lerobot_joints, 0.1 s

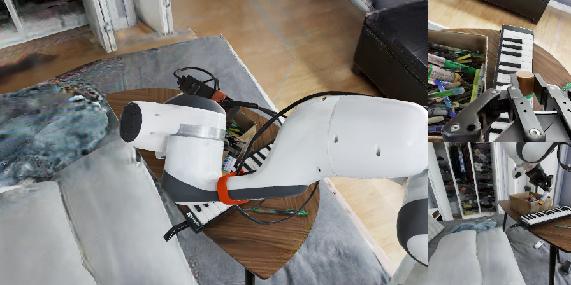R joints 24 -3 4 -117 -42 93 -64, 489 64 186, 6 -72 -70, -97 -20 13, 24. Camera -15 459 973, 52 -35 -78, -55 -84 1
{"j1.pos": 24.4, "j2.pos": -2.5, "j3.pos": 3.9, "j4.pos": -117.1, "j5.pos": -42.0, "j6.pos": 93.0, "j7.pos": -63.9, "grip.pos": 28}

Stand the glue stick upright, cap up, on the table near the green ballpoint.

{"j1.pos": 27.8, "j2.pos": -6.0, "j3.pos": 8.7, "j4.pos": -124.5, "j5.pos": -49.9, "j6.pos": 86.4, "j7.pos": -52.8, "grip.pos": 0}
